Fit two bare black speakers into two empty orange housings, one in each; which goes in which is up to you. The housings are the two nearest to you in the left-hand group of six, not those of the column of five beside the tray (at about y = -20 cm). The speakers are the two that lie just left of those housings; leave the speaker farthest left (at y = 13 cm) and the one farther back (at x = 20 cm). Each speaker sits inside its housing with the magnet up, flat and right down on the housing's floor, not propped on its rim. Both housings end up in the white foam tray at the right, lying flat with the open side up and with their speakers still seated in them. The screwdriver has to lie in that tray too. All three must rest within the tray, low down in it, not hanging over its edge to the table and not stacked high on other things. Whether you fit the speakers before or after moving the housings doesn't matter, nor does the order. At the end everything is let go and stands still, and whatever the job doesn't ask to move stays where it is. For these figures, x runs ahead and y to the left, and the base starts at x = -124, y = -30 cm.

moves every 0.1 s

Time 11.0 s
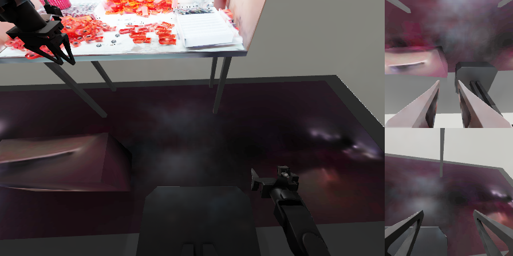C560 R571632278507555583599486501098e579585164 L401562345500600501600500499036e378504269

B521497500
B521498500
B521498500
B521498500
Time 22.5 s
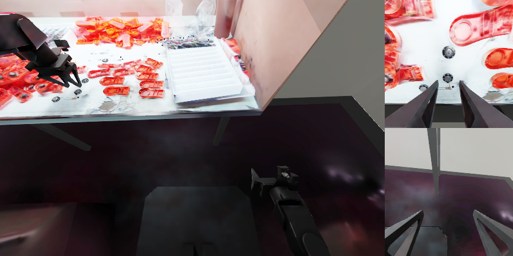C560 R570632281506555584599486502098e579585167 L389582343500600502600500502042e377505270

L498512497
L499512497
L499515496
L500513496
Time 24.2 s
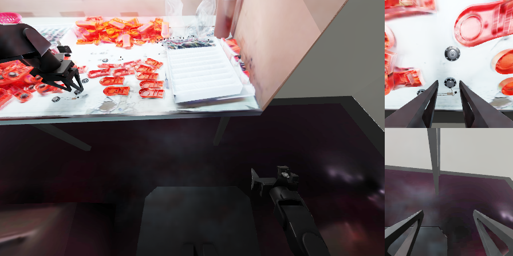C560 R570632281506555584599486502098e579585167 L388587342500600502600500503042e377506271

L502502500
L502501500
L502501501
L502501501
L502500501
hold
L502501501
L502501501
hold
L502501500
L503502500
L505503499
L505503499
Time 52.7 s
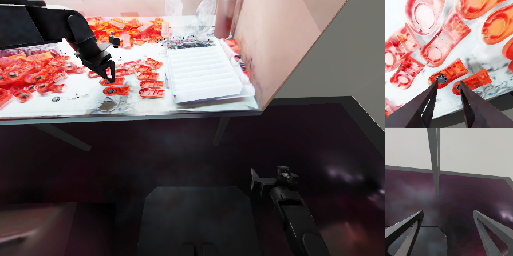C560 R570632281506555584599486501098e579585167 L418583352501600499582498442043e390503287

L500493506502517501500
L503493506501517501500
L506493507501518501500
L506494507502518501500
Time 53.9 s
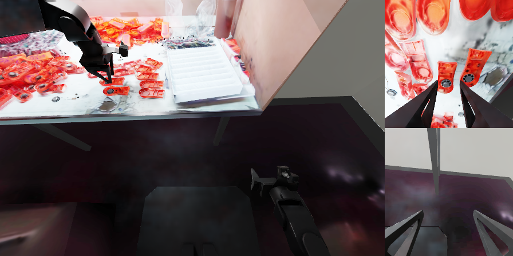C560 R570632281506555584599486501098e579585167 L420582353498600499513500401043e396503293

L509496506502512499500e503507504
L510501503500508497500
L507501503500505499500
L507498505
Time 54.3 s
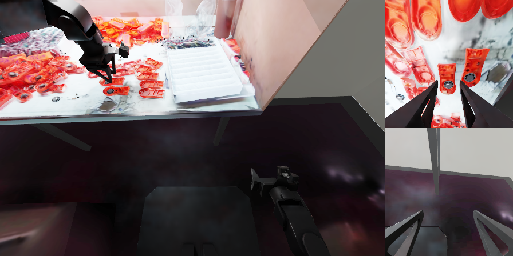C560 R570632281506555584599486501098e579585167 L421582354499600500504500400043e396505293

L506498503
L505498503
L505498503
L505498503
L506498503
L506498503
L506498503
L506498502
L506498503
L506498502
L506498503
L504503503
L503507503500499500500
L502509501
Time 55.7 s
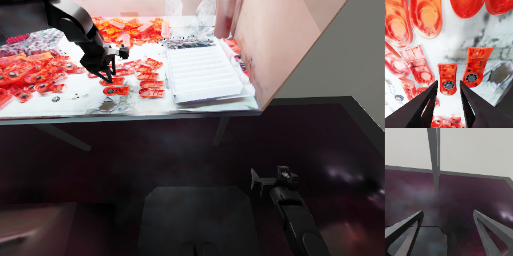C560 R570632281506555584599486501098e579585167 L420584354499600500504500400043e396506293

L504505501
L505504502
L505505503
L505507503
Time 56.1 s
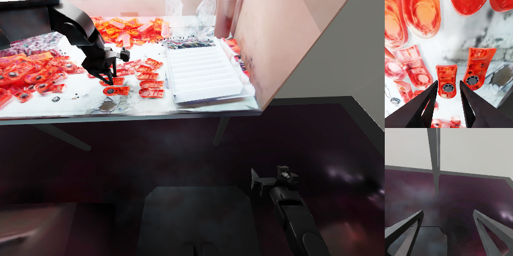C560 R570632281506555584599486501098e579585167 L420586354499600499505499400043e396507294

L505505502
L506504503
L506502504
L506502504
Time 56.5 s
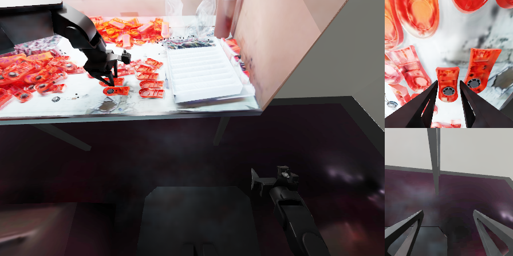C560 R570632281506555584599486501098e579585167 L420587354499600499505499400043e396509294

L506501503
L506500503
L505500502
L505500502
L506500502
L505500502
L506500502
L505500502
L506500502
L506500502
L506500502
L506500502
L506499502501500499476
L505499502501500499476
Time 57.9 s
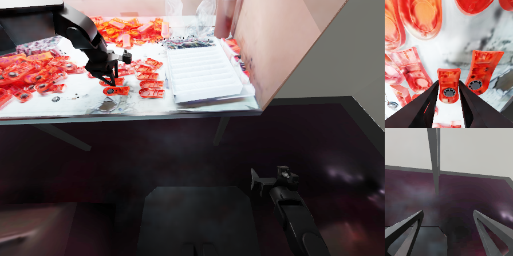C560 R570632281506555584599486501098e579585167 L420588354499600500505500400040e396509294

L503498501500500499481
L501499501500500500481
L502498500500501500481
L503498500
L503491501
L503485501
L507474501500499499490
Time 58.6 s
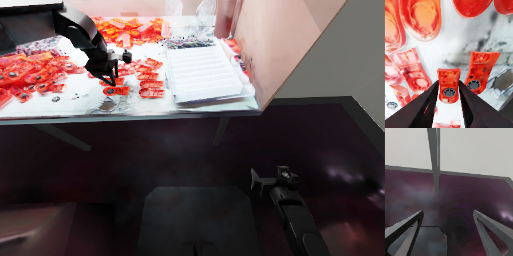C560 R570632281506555584599486501098e579585167 L421587353500600498506498400040e397508294

L508464503501497499490
L518461506503492501490
L531467504502487501490
L538480499500488502490
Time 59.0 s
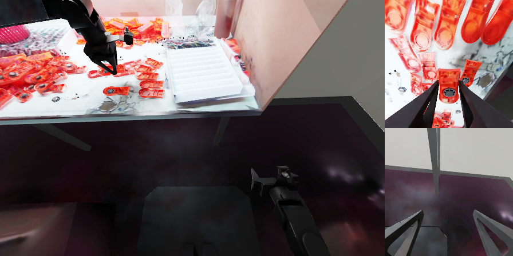C560 R570632281506555584599486501098e579585167 L429575356500600500525500403040e398500294

L542487499500488501490
L528492498500493500490
L527493498500493500490
L531492501501485500490
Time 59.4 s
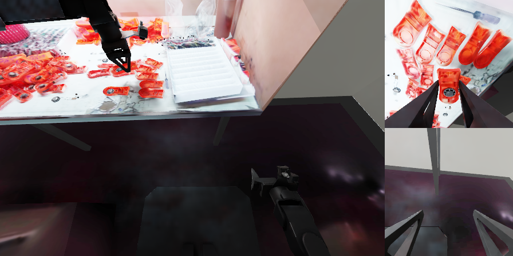C560 R570632281506555584599486502098e579585167 L440574357500600500544500410040e402498296

L528492499501493500490
L532493497500495500490
L533493501500486500490
L528493499500493500490
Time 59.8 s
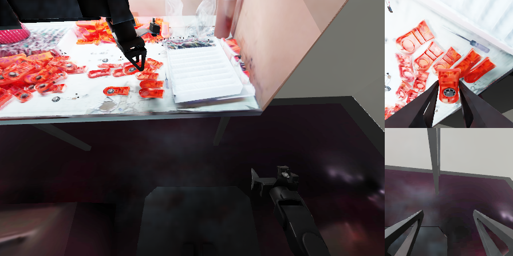C560 R570632281507555584599486501098e579585167 L451574357500600499558500419040e407497299

L532493498501494500490
L533493501501486500490
L529493499500493500490
L532493499500493500490
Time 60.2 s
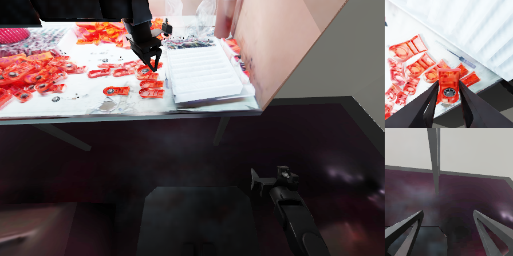C560 R570632281507555584599486501098e579585167 L461574357499600499571500429040e413497303

L533493502501485499490e524490509
L529493500501493499490e521489507
L530492499501494501490
L530493502501485501490
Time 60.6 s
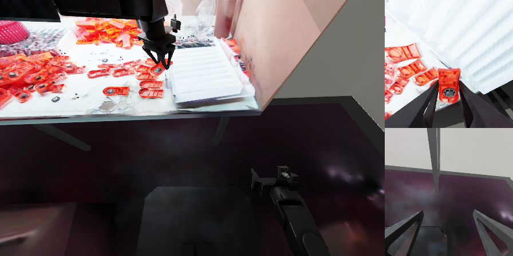C560 R570632281506555584599486502098e579585167 L472573358500600499583500445040e421495306

L526494501501492500490
L529495500501493499490
L530495502500485499490
L528494501500491500490
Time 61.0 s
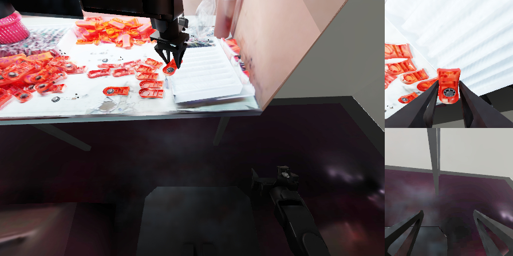C560 R570632281506555584599486502098e579585167 L482573358499600500591501459040e430495309

L532493502501491500490
L531496504501484499490
L527497504501491499490
L530499500499491499490
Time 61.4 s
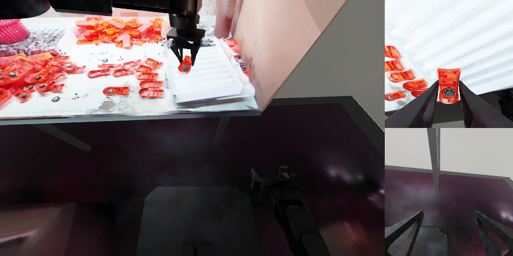C560 R570632281507555584599486501098e579585167 L493571359499600501597501474040e441495311

L530499502500484499490
L526498503501490499490
L530499500499491499490e524512505
L530499503499484499490e529516505
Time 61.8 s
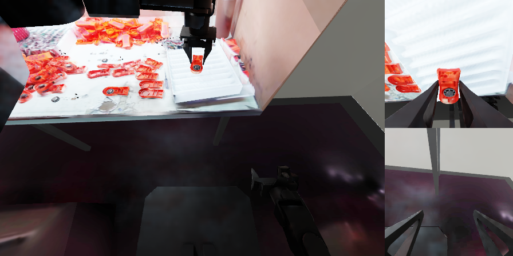C560 R570632281506555584599486502098e579585167 L503571360498600501600502494040e450498313

L528501503500489498490
L529502500500491499490
L524502503500487499490
L524504502499490499490
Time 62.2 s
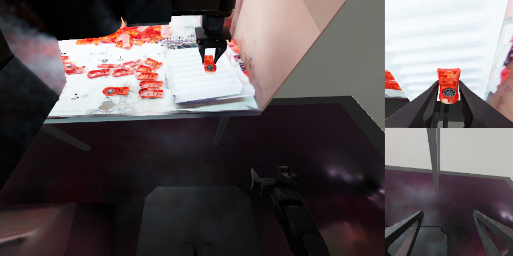C560 R570632281506555584599486501098e579585167 L513572360499600501600501509040e461503314

L518509500499493499490
L510511502500494499490e510515501
L506512501499495499490e506516501
L507511500499497499490
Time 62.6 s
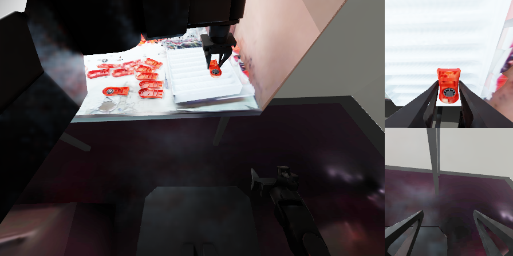C560 R570632281506555584599486501098e579585167 L517577361499600501599501516040e466508314

L508506499499498499490
L505504500
L502505501
L501507500
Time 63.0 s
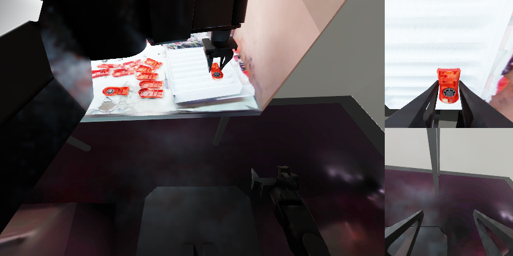C560 R570632281506555584599486501098e579585167 L518580361499600500598501517040e467510314

L501507500
L502504500
L502501500
L502499501
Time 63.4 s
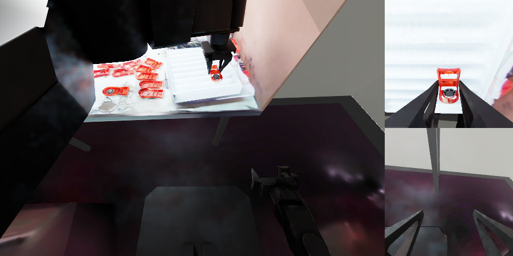C560 R570632281506555584599486501098e579585167 L518581360499600500598501518040e467511314

L502499500
L502499500
L502499500
L502499500
L502499500
L502499500
L502499500
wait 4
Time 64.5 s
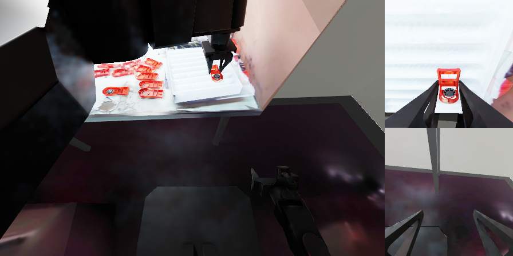C560 R570632281506555584599486501098e579585167 L519581361500600500598500518040e468511314

L500499500500500500514
L500499500500500500508
L500499500500500500506
hold
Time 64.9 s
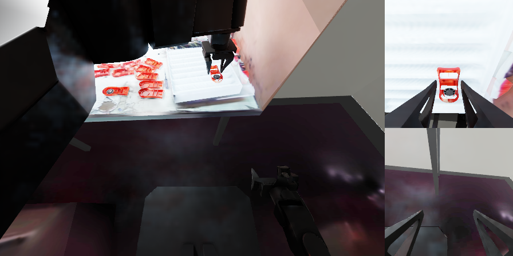C560 R570632281506555584599486501098e579585167 L519581361500600500598500518048e468511314

hold
hold
L500489500
L499479500
L487475498501508500500
